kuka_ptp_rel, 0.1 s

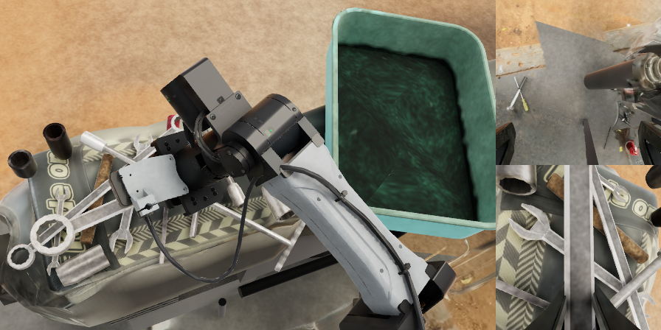R joints 32 109 126 -80 -23 -73, 326 -25 161, 15 55 -82, 91 25 34, 20. L joints 13 78 98 -83 5 12, 281 358 169, 46 1 -89, -1 -100 -1, 98. Camera 60 -7 752, 42 -24 -88, -26 -96 13

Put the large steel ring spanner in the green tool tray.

R: PTP_REL {A1 -0.24, A2 -0.90, A3 1.92, A4 -0.97, A5 0.84, A6 0.45}
R: GRIP(0.4)
